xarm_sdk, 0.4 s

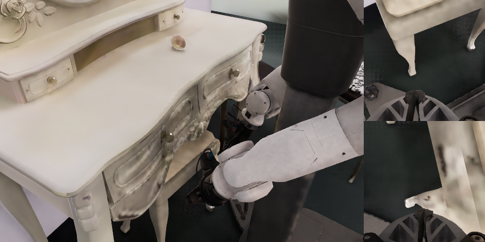R 222 -139 402, 36 20 -91, 90 -32 29, 0. L 149 186 527, 47 -25 -85, -50 -86 -3, 0. Camera -89 658 1174, 43 -68 -60, -85 -53 0
right.set_servo_cartesian([222.1, -138.6, 402.0, 162.4, -17.5, 75.9])
right.set_gripper_position(0)
left.set_servo_cartesian([149.2, 185.8, 527.2, -178.1, -32.0, -31.3])
left.set_gripper_position(0)

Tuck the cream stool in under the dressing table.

right.set_servo_cartesian([260.0, -152.6, 399.5, 152.4, -10.7, 87.3])
